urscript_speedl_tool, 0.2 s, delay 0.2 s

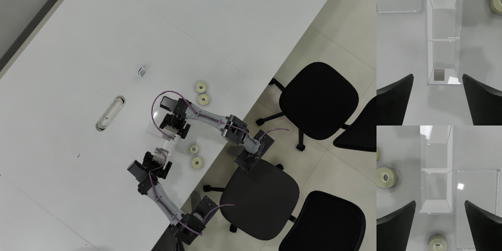R -70 1366 106, -30 73 -61, -91 -2 42, 81. L -150 1363 -56, 24 81 54, 91 1 -42, 80. Camera 1466, 0 100 10, 100 0 0

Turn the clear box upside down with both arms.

speedl(in_tool([-0.003, -0.003, 0.004, 0.01, 0.01, 0.01]), a=5) # right
rq_move(20) # right
speedl(in_tool([0.001, 0.001, 0.004, -0.02, 0.00, -0.01]), a=5) # left
rq_move(21) # left
